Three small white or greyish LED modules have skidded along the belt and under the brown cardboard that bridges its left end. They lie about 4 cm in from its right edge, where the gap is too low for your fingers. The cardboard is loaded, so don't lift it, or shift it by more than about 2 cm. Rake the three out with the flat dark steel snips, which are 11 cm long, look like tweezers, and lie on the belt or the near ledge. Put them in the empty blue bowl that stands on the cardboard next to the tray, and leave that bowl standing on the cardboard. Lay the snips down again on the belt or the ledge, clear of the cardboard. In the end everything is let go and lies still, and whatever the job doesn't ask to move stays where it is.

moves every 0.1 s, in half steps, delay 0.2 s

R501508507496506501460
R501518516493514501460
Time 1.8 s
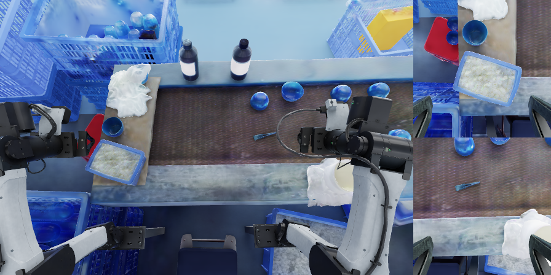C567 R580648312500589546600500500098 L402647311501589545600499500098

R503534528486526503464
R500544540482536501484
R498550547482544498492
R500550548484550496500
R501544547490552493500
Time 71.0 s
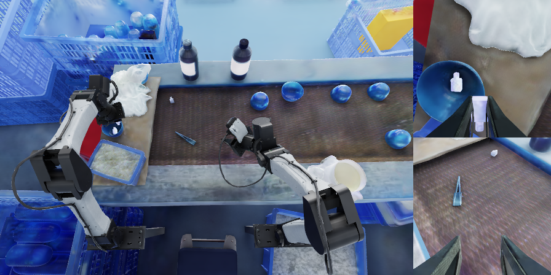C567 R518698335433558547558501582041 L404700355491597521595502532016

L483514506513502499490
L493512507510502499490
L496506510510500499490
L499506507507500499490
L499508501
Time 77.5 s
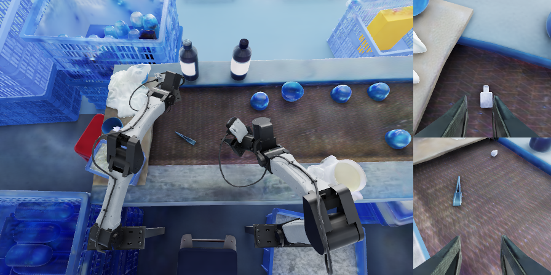C567 R518698335433558547558501582041 L454714395481578560595500530027

L511520509506500506500
L511516509507500504500
L511508509507500504500
L510502510507498504500
L508504506506498503500
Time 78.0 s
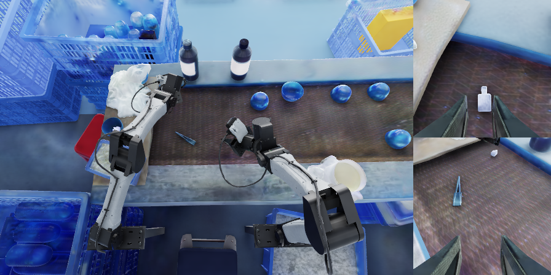C567 R518698335433558547558501582041 L454718395481578560595501530027

L508504506506498503500
L508498506506500503500
L508496506506500503500
L507498504506500503500
L506500503
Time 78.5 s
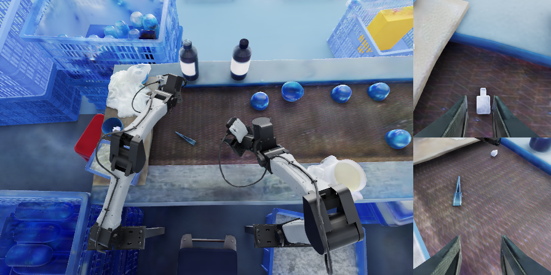C567 R518698335433558547558501582041 L455718396480577561595501530027

hold
L497506500
L494508497
L496508496
L496508496
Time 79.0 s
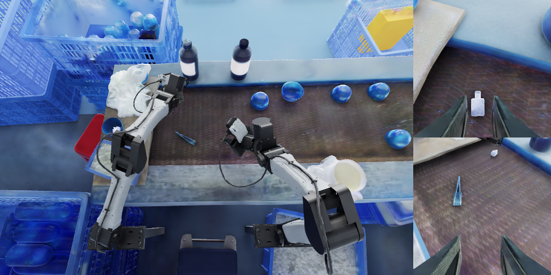C567 R518698335433558547558501582041 L456717397480575563595500530027

hold
hold
hold
hold
L500506500497500500510
L500512500497500500510
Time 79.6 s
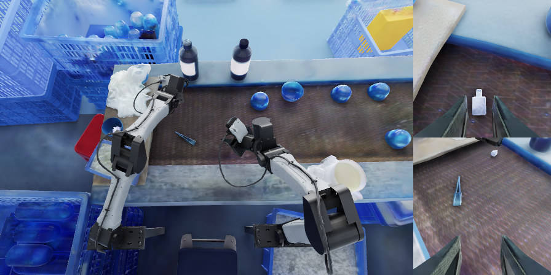C567 R518698335433558547558501582041 L456718396479576562595501530027

L500522500497502500506
L500526500
L503524500497502497500
L504518501
L504516501
